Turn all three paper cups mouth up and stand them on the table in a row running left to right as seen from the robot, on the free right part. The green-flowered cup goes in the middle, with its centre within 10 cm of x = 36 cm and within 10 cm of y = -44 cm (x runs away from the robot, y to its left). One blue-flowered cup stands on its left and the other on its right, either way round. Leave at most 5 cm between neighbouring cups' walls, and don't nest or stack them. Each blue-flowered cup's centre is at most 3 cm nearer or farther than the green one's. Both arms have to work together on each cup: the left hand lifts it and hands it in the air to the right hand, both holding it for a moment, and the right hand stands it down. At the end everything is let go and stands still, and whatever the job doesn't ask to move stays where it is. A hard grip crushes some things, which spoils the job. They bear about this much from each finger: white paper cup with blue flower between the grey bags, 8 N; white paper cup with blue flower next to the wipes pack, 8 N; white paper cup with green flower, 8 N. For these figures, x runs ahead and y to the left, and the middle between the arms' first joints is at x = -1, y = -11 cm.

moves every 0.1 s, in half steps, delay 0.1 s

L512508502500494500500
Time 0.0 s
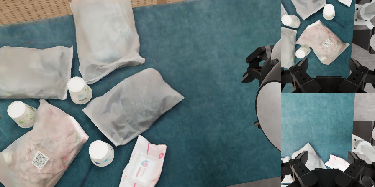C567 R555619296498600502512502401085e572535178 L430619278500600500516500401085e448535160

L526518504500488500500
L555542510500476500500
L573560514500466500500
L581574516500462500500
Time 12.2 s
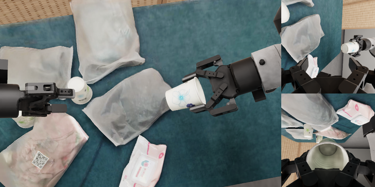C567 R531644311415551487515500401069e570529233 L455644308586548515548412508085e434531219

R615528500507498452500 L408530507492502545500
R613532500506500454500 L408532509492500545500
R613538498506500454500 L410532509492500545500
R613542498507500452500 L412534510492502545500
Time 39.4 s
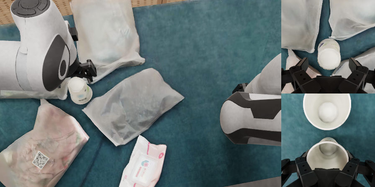C567 R572682308500600500516500401069e567530237 L449674333500600499599500515085e445540241

R500508500 L500518500
R500510500 L500520500
R498508502 L502514500
R498508502 L500510500502498500470
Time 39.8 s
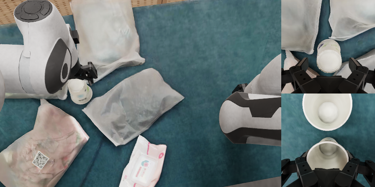C567 R573683308500600500516500401069e567531238 L449677333500600499599500515085e445541242

R498508502 L500512500502498500470
R500506502 L500512500500500500474
R500504502 L500506500500500500483
L500500502500500498492
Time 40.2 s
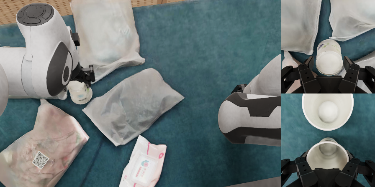C567 R572684308499600500516500401069e567531239 L449679333500600500599500516059e445542243

R498502500500500500516
R498502500500500500516
R498502500500500500513
hold
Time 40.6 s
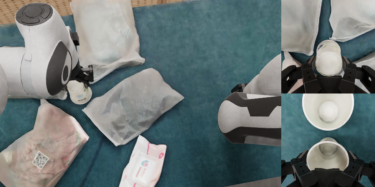C567 R572684308499600500516500401083e567531239 L449679333500600500599500516055e445542244

hold
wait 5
R500494500 L500504500
R500486500 L500508500
R500468500 L500510500
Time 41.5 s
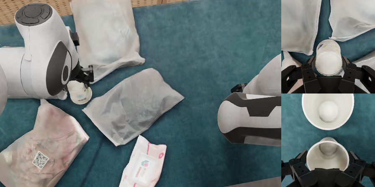C567 R572683308499600501515501401085e567531238 L449679333501600500599499516055e445542244

R500454498 L502512502
R500440498 L502510502
R497434495498500502500 L500510502
R492442497496500516500 L500512502
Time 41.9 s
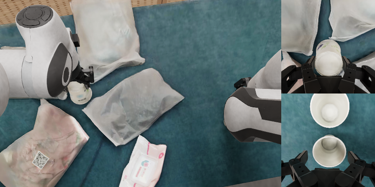C567 R572674309499600501515501401085e569529229 L449680333501600500599499516055e445543244

R490454497494500527500 L502512502
R488466500493498533500 L502512502
R484466502494498531500 L500510502
R475464503495500532500 L500506500
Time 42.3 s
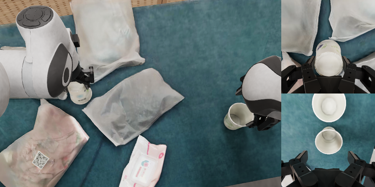C567 R570665308481598497515500401085e571527221 L449681333501600500599499516055e445543244

R476466501495500532500 L500502498
R474468500495498532500 L501500494
R469468502495498532500 L501496492
R467470503495500532500 L501488492
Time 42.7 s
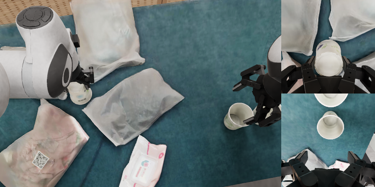C567 R564658309460591494515500401085e573527220 L449681332501600500599499516055e445542244

R465474503495500532500 L501482496
R463474505495498532500 L501474496
R461474505495498532500 L501468496
R457476504495500532500 L503450496501500492500
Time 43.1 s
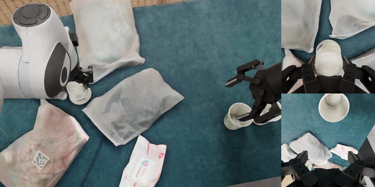C567 R557652309440579491515500401085e573528223 L449677331501600500599499516055e445540240

R455476504496500530500 L505434495503500482500
R451476503496498530500 L505434491505500466500
R449476505495498532500 L510442489506500456500
R447480505495500532500 L516454484507502450500
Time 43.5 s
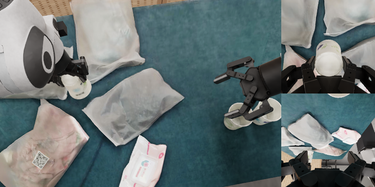C567 R547647310424564488516500401085e572529229 L451663331518598503597482516055e442535232

R447482505496500530500 L523454481507502452500
R443482504496500530500 L529452478509500453500
R443482504495500532500 L530454474509500453500
R441486504495500532500 L535460467509500451500
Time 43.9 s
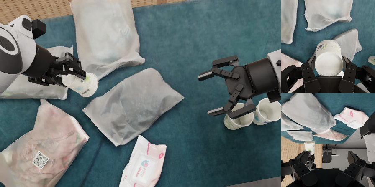C567 R535644310412545486515500401085e570530236 L455653327551586508585449514055e439532225

R441484504496500530500 L535462467507500452500
R439484503496498530500 L542466463507500452500
R439486501495498532500 L544468462509500453500
R441490502495500532500 L546474458509500453500
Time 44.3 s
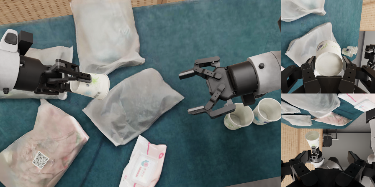C567 R522641310404523485516499401085e567533245 L464646319577562512561422511055e438531222

R441492502496500530500 L548476458509500453500
R445488500498500526500 L552480463509500453500
R450490499499500522500 L551486467507500452500
R456494498498500512500 L546490474506500456500
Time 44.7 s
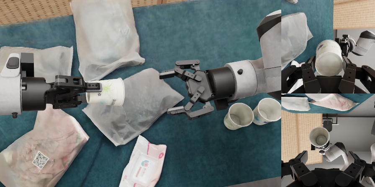C567 R510639310401503484516500401085e564538254 L475640310594531515530405505055e435532223

R460496496 L541490482508500461500
R472494498 L532494490505500468500
R482494497 L525498493504500474500
R496496497 L518500499502500486500
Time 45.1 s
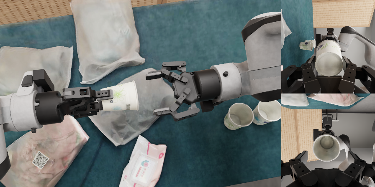C567 R503639310401500484516500401085e562539256 L483639306599504516504400501055e432536231

L518498501
L512498502
L506500503
hold
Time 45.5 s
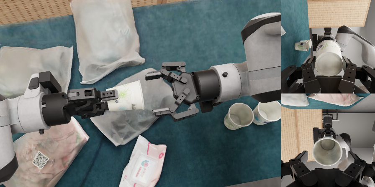C567 R503639310401500484516499401085e562539255 L486638306599500516500400500055e432537234

hold
hold
hold
hold
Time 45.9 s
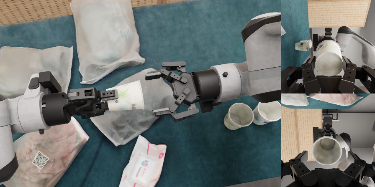C567 R503639309401500484516500401085e562538255 L486638307599500516500400500055e432537234

R484498500
R468498499
R472500500
R478500499
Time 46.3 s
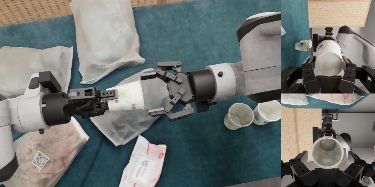C567 R499638309401500484516500401085e561538255 L486638307599500516500400500055e432537234

R484498500
R478498497
R476500497
R484500500
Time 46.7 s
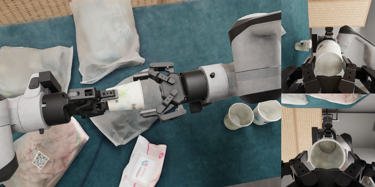C567 R495638309401500484516500401085e560538254 L486638307599500516500400500055e432537234

R492500501
R492500501
R488500498
R484500498
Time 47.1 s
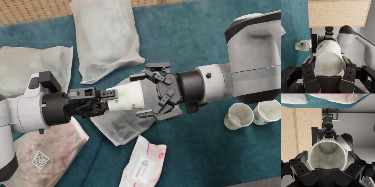C567 R493638309401500484516500401085e559538254 L486638307599500516500400500055e432537234

R490500499500500500484
R496500501500502500484
R500498502500502500487 L502500500
hold
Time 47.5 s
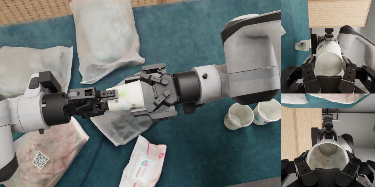C567 R491638308401500484516500401071e558538253 L486638307599500516500400500055e432537234

hold
hold
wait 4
L502500498500500500530
L502500500500500500530
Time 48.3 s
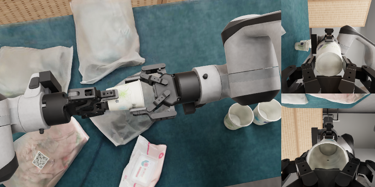C567 R491638308401500485515500401069e559538253 L486638307599500516500400500057e432537234

R518502503 L490500499500500500527
R538506505 L474500498500500500518
R560508504503498480500 L445498492500500500510
R568510504507498463500 L425494487
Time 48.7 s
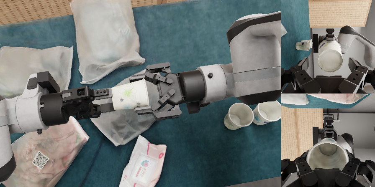C567 R496639309401502485515499401069e560537251 L483639306599500516500400501084e431537233

R570506502509500451500 L413492484
R569508496507500452500 L415490484
R572526492507498452500 L423488487
R570528494507498452500 L429486488
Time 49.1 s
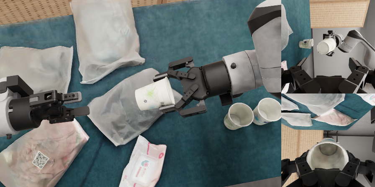C567 R511641310407535486515500401069e566530237 L466637304599500517500400501085e426537232

R568526491507500452500 L443488488
R566526487507500452500 L455488490
R564534487507498452500 L473492494
R562536489507498452500 L480494495
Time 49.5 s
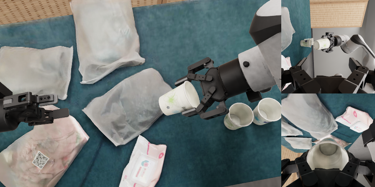C567 R525646309425565489515501401069e569528225 L456635302599500516500400501085e423537231

R558540490507500452500 L490496497
R558542488507500452500 L494498497
R554548488507500450500 L496498497
R550550489507500450500
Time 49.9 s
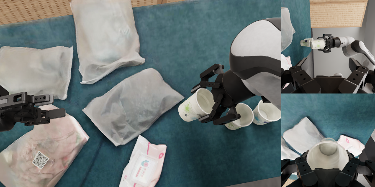C567 R537654307452587493515500401069e570527218 L454635302599500516500400501085e422538231

R544552490507500450500 L496498497
R542556492507500452500 L496498497
R535558495506500454500
R529558498506500458500
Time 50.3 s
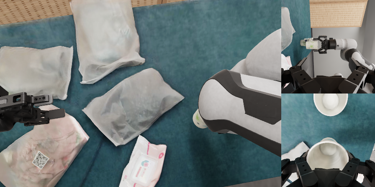C567 R546665305484599498515500401069e567527219 L454635301599500516500400501085e422538231

R520556501504498474500
R518556501501498490500
R516544502
R508528503
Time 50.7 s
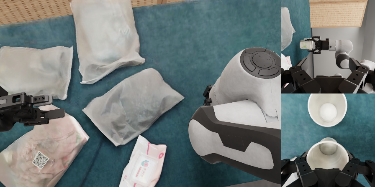C567 R550676304500600500515500401069e563528228 L454635301599500516500400501085e422538231

R502508502
hold
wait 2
R502510502
R500516502
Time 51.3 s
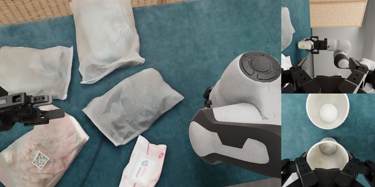C567 R550679304500600500516500401069e563529232 L454635301599500516500400501085e422538231

R499520504
R499516504
R499514504
R500512502
